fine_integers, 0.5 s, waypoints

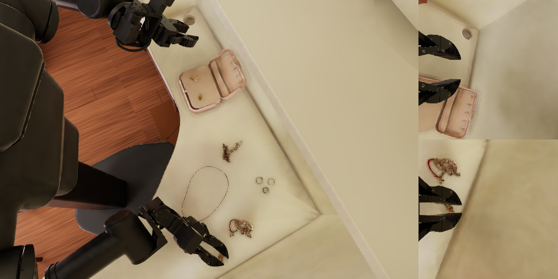R 346 -291 44, 62 -60 -51, -69 -72 0, 17. L 322 393 164, 60 37 -70, 53 -85 0, 44. Camera 323 -175 876, 3 28 -96, 99 -11 0
34633,-29101,4398,22646,-9135,12967,1659,32157,39257,16396,-26162,-7522,-10918,4372

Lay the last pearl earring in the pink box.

34514,-11552,5475,26214,-2841,14953,0,32153,39271,16390,-26165,-7513,-10921,4358
